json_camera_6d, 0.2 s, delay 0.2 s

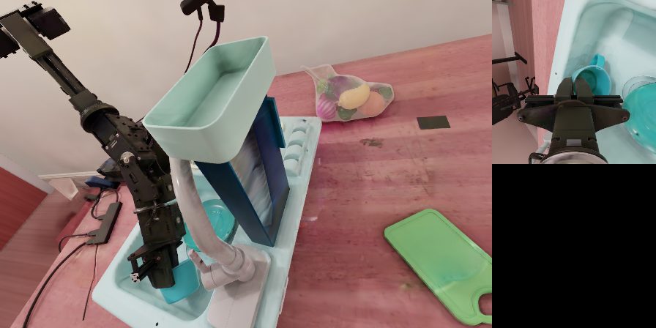R -108 147 286, 22 97 2, 18 -7 98, 7. Camera 378, -29 -63 -72
{"arm": {"position": [-0.108, 0.147, 0.286], "rotation": [-0.957, 0.215, 0.195, 0.185, -0.067, 0.981], "gripper": 0.007}}

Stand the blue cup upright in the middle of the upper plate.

{"arm": {"position": [-0.117, 0.128, 0.263], "rotation": [-0.950, 0.209, 0.231, 0.224, -0.059, 0.973], "gripper": 0.000}}
